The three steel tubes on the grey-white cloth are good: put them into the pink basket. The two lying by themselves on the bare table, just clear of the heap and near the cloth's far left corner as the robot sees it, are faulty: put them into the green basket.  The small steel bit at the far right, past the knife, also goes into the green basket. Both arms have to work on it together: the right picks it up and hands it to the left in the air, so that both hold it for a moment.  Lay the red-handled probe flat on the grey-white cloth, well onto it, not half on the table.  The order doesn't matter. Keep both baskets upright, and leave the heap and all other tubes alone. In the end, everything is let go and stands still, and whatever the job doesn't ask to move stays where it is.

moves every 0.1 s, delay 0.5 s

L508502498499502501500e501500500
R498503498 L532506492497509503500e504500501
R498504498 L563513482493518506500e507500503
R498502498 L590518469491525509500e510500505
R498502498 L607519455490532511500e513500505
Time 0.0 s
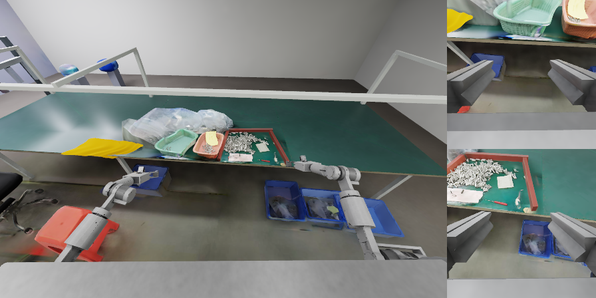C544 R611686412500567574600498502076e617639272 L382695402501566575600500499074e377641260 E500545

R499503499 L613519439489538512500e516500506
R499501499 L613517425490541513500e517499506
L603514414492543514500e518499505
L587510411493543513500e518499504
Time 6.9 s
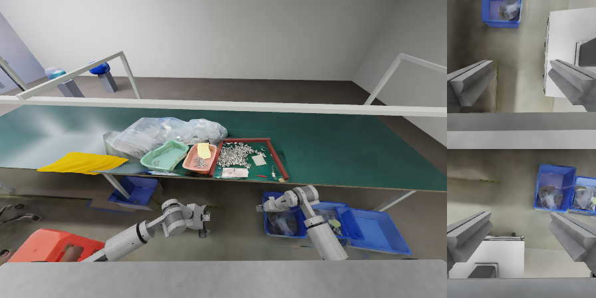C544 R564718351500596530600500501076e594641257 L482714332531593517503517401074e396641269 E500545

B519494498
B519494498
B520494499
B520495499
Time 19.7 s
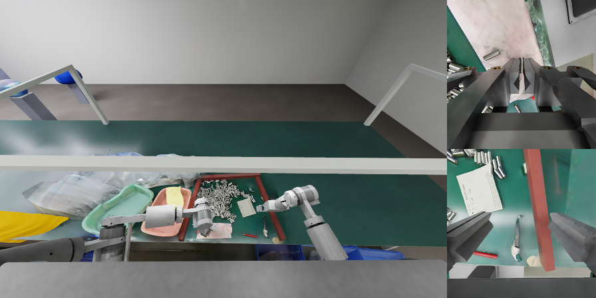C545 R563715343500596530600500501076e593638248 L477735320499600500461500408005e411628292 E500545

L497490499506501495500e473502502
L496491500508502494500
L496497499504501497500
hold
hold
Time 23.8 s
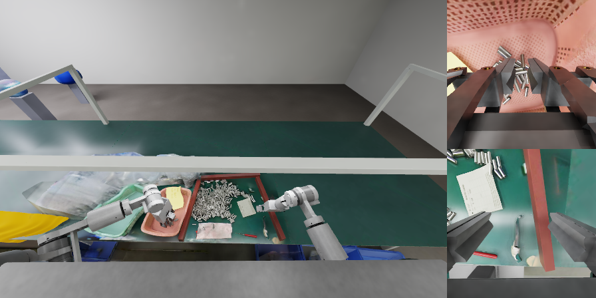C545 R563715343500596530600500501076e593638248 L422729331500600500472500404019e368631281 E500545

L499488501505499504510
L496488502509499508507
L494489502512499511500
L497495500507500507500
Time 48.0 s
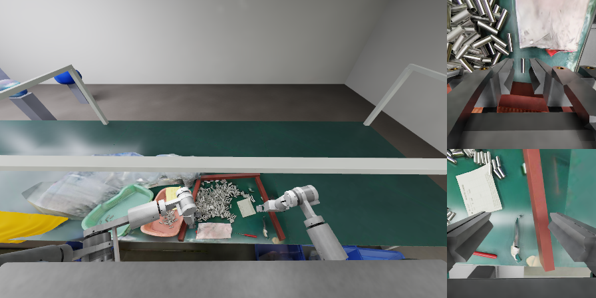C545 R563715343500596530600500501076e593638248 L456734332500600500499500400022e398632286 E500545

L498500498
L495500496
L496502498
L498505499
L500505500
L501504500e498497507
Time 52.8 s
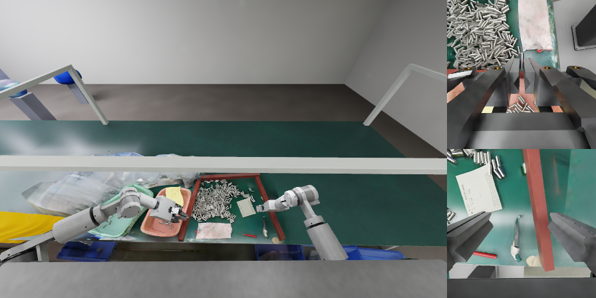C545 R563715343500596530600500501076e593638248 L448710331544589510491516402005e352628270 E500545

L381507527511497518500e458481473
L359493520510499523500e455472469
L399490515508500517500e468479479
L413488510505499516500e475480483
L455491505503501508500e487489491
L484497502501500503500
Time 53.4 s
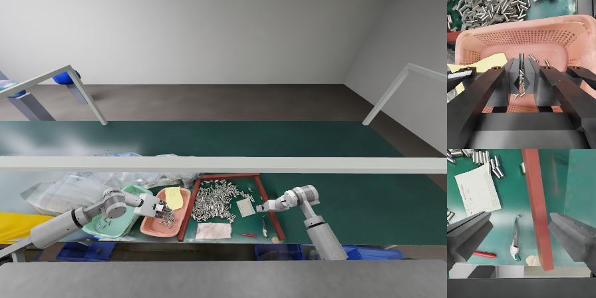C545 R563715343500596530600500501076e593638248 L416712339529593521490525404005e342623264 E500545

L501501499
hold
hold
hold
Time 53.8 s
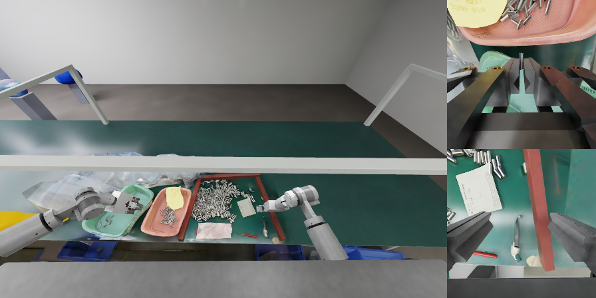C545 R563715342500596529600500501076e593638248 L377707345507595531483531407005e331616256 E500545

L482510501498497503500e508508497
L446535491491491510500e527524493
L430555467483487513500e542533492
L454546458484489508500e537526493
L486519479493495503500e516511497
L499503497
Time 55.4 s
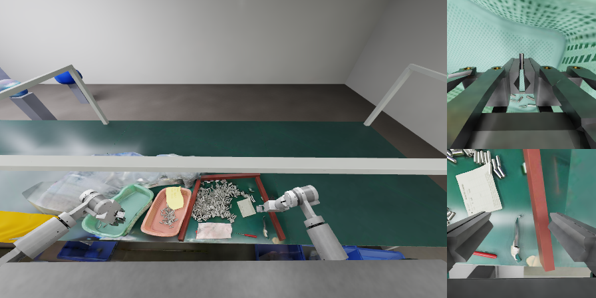C545 R563715342500596529600500501076e594638248 L352726332489599509493508401005e344626253 E500545

L501500500500500500514
hold
hold
hold
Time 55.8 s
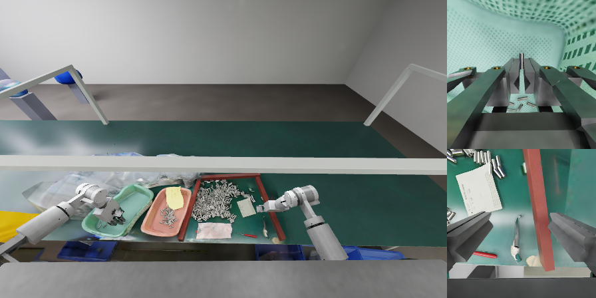C545 R563715342500596529600500501076e594638248 L350730332499600499490499401007e341624260 E500545

hold
L500494500500501500521
L500489500500501501521
L500489500500501502514
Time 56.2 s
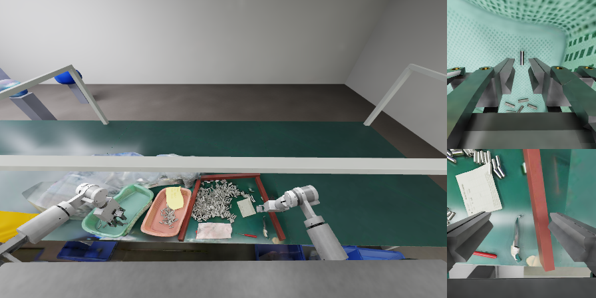C545 R563715342500596529600500501076e594638248 L351730333500600499490499400020e341624261 E500545

L500488500500501502500
L500488499500501503500
L501488499501502504500
L502488500501503504500
L501488499500503504500
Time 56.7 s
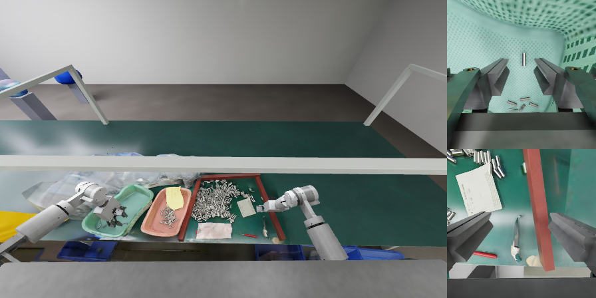C545 R563715342500596529600500501076e594638248 L352727333500600500489500401038e341624261 E500545

L501488499500503505500
L502488500500503505500
L503488500500503505500
L503488500501504506500
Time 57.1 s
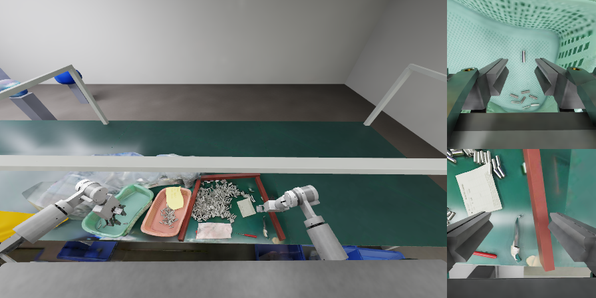C545 R563715342500596529600500501076e594638248 L352722333495600501486500401039e340623260 E500545

L504489499501505507500
L504489499501505508500
L505489499501505508500
L505489500501505509500
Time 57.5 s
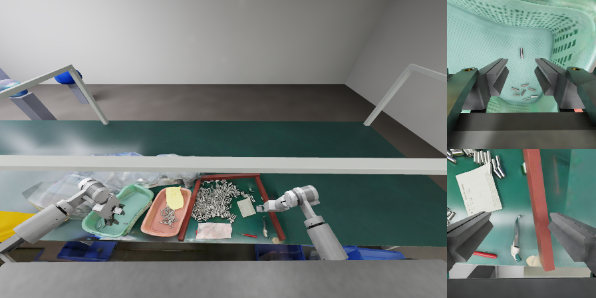C545 R563715342500596529600500501076e594638248 L352717333487599501482499402039e340623261 E500545

L506490500501505510500
L507490499501506510500
L508490499501507510500
L508491499501507510500
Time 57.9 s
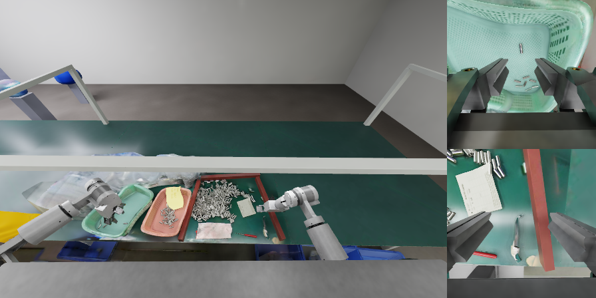C545 R563715342500596529600500501076e594638248 L353712332476597504475498403039e342624262 E500545

L505495500500504506500
L502499500
hold
hold
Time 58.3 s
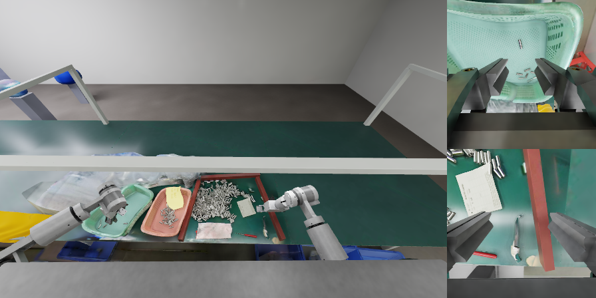C545 R563715342500596529600500501076e594638248 L356708332463593507468495406039e345626264 E500545

hold
L528506503500505496500e511505503
L599518509498518486500e536515509
L676519510498531476500e564523516
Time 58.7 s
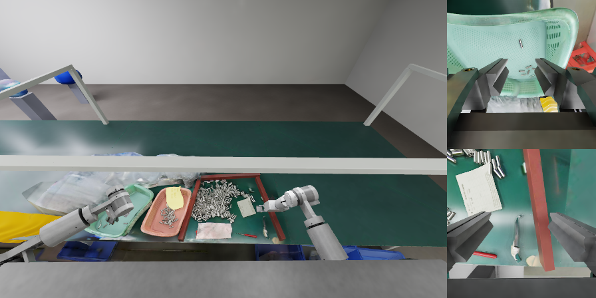C545 R563715342500596529600500501076e594638248 L359706332457590510463493407039e350628266 E500545

L619508505499520484500e544514510
L627494497501522483500e547510510
L667481490502532478500e562509512
L610483491502520485500e541505508
L553489493501509493500e521501503
L528494496501505497500e512500502
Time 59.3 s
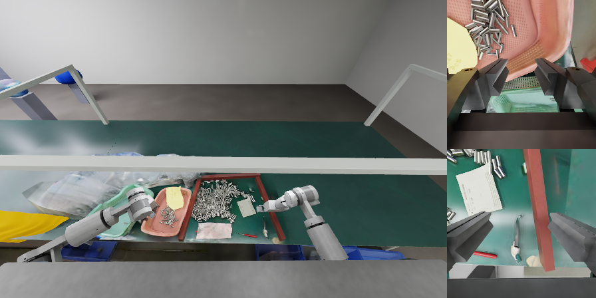C545 R564715342500596529600500501076e594638248 L403712335481597517438501421039e365633270 E500545

L512497498
L500500500
L500500501
hold
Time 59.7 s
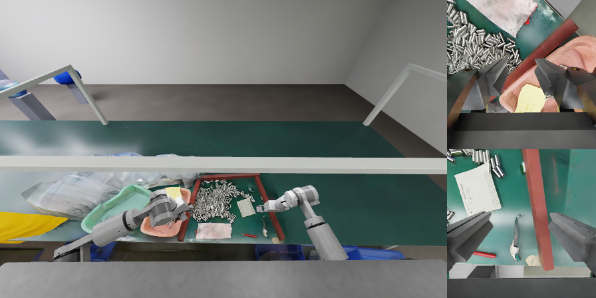C545 R563715342500596529600500501076e594638248 L451707332509597521419519445039e382636273 E500545

hold
hold
L501502500499501500500e501499502
L504508500497504501500e505498507
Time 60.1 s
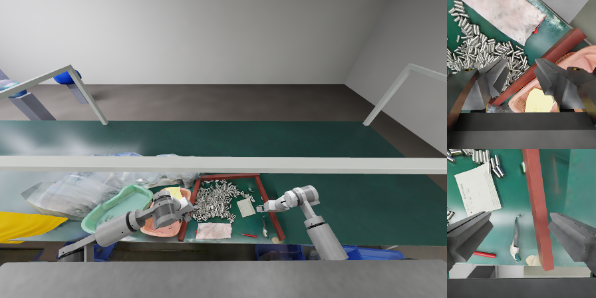C545 R563715342500596529600500501076e594638248 L457706332512597521418521447039e385636274 E500545

L507516500495508503500e511497513
L509521501494511504500e516495519
L510524501492513505500e520493523
L511526501490514505500e524491527
L512524502490514504500e526489528
L510520502490514503500e526487528
L509517502489513502500e526485528
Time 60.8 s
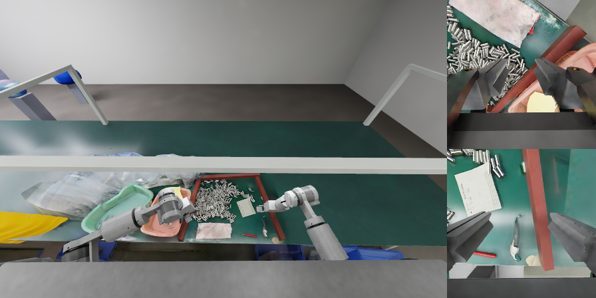C545 R563715342500596529600500501076e594638248 L457712332509598515413515453039e388635278 E500545

L508512503490510501500e526483526
L506508504491508500500e524483523
L505505504492507499500e521484520
L507502504494506499500e519485517
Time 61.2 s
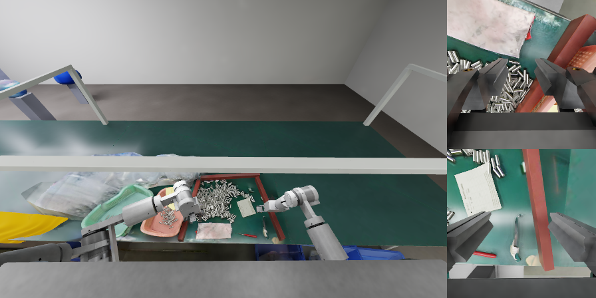C545 R563715342500596529600500501076e594638248 L461723332503600499404503472039e397631288 E500545

L505500503496504499500e515488512
L503499502497502499500e508493507
L501499501e504496504
L501499501
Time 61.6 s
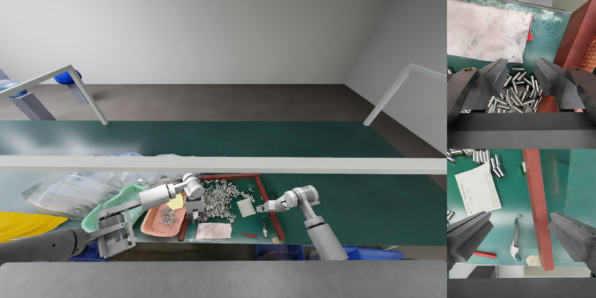C545 R563715342500596529600500501076e594638248 L463728333501599483401499488039e407625298 E500545

hold
hold
hold
hold
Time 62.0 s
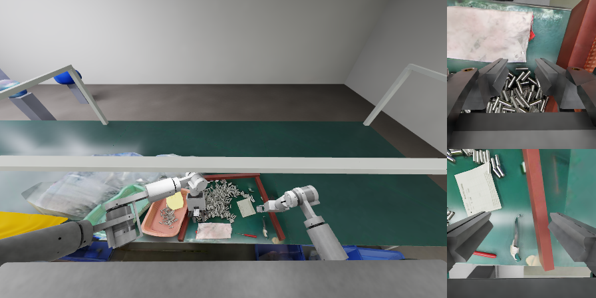C545 R563715342500596529600500501076e594638248 L464728333501597477400499493039e412621303 E500545

L500502499500499500495
L499503499500499500495
L498503500500500500495
L499502500
L499502500
L500503500
L500504500e498496506
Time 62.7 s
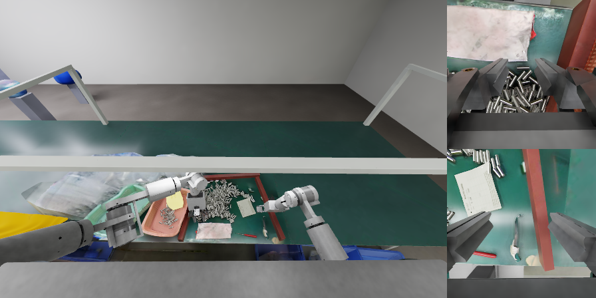C545 R563715342500596529600500501076e594638248 L465728334502597478400500493037e412621303 E500545

L500504500e498495507
L501503499
L500503501
L500503500
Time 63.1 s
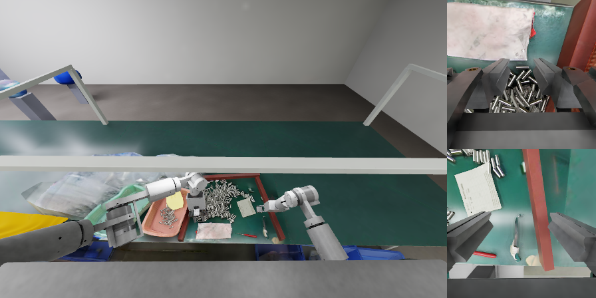C545 R563715342500596529600500501076e594638248 L464729334502597478400500492035e412620304 E500545

L499502500
L500502500
hold
Le498497504
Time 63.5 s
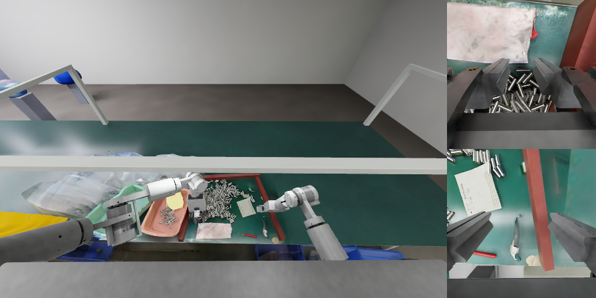C545 R563715342500596529600500501076e594638248 L465732333502597477400500492035e412620305 E500545

Le498497504
hold
hold
hold
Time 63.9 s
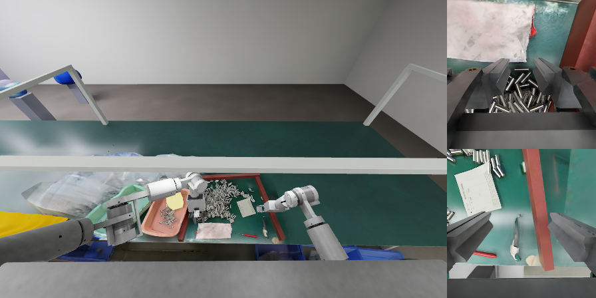C545 R563715342500596529600500501076e594638248 L464733334502597477400500492035e413619305 E500545

hold
hold
hold
hold
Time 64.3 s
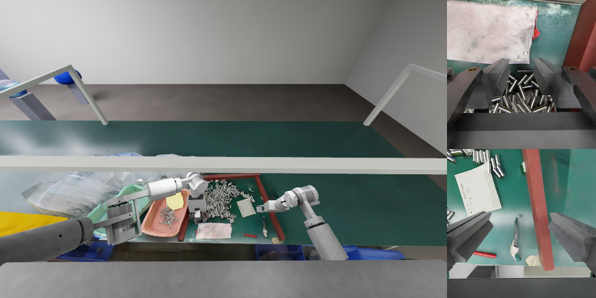C545 R563715342500596529600500501076e594638248 L465732333502597477400500493035e413619305 E500545

L499501500500500500495
L497501501500500500495
L497501501
L499502501
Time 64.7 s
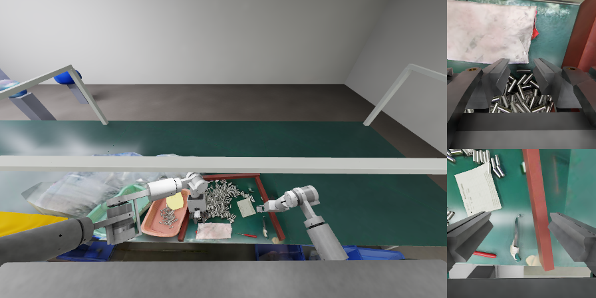C545 R563715342500596529600500501076e594638248 L465733333502597477400500493035e413619305 E500545

L500503500
L500503500
L500502500
hold
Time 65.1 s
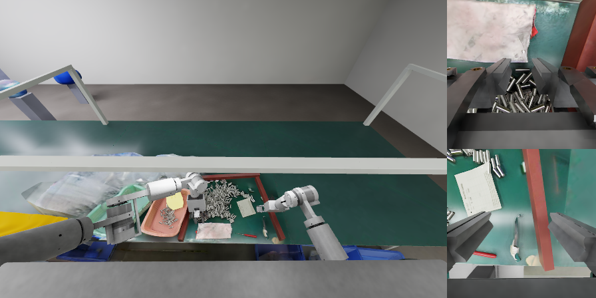C545 R563715342500596529600500501076e594638248 L464733334502597477400500492030e412619306 E500545

Le498497505
Le498497505
hold
hold
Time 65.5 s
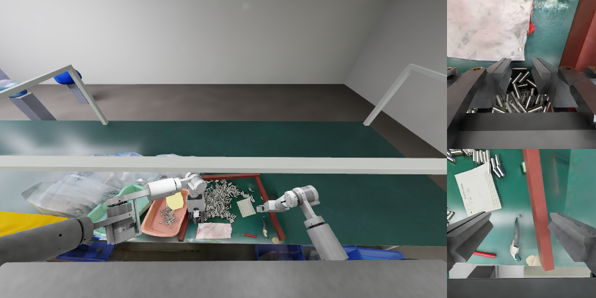C545 R563715342500596529600500501076e594638248 L463734334502597477400500492030e413619306 E500545

hold
hold
hold
hold
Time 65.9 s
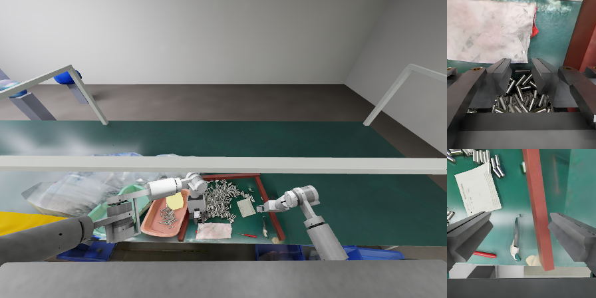C545 R563715342500596529600500501076e594638248 L465734333502597477400500493030e413618306 E500545

hold
L501501500
L501503500
L501503500
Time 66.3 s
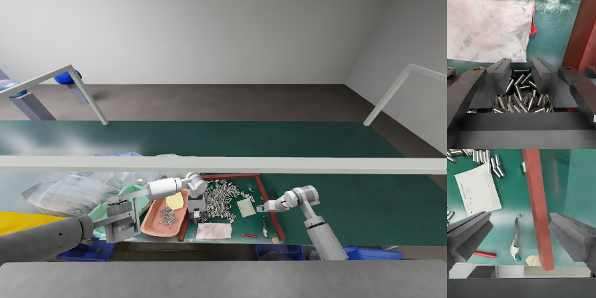C545 R563715342500596529600500501076e594638248 L464734333502597477400500493030e413618306 E500545

L500503500
hold
L500501500
L500501500500500500495
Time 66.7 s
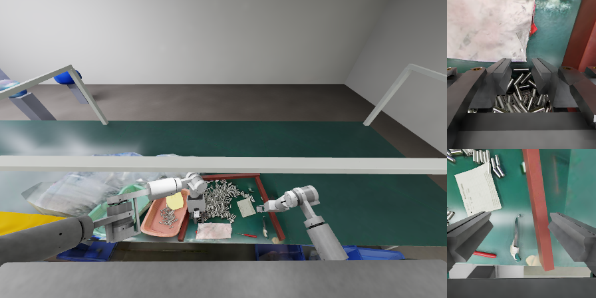C545 R563715342500596529600500501076e594638248 L464735334502597477400500492030e413618307 E500545

L500501500500500500495
L500500500500500500491
L500500500500500500491
L500500500500500500491
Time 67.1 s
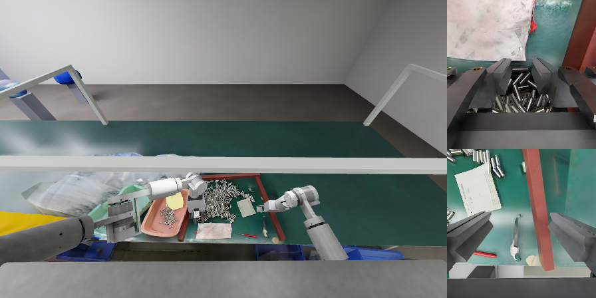C545 R563715342500596529600500501076e594638248 L464736334502597477400500492030e414618306 E500545

L500500500500500500491
L500500500500500500495
L500500500500500500495
L501497500500500500495
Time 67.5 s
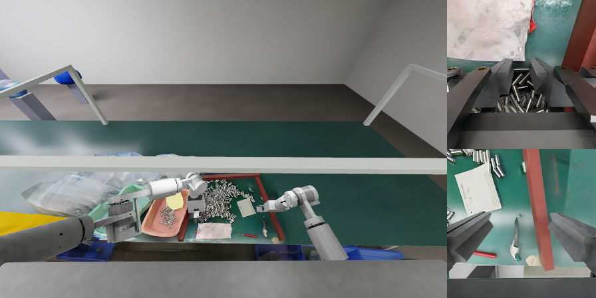C545 R563715342500596529600500501076e594638248 L463736334501597477400499492023e414618306 E500545

L500495500500500500506
L500492500e490497507
L500490500e489496508
L498494501
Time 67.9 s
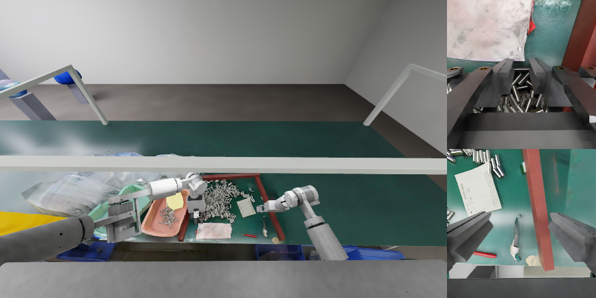C545 R563715342500596529600500501076e594638248 L463736334501597477400499492022e414618307 E500545

L499498500
hold
hold
hold
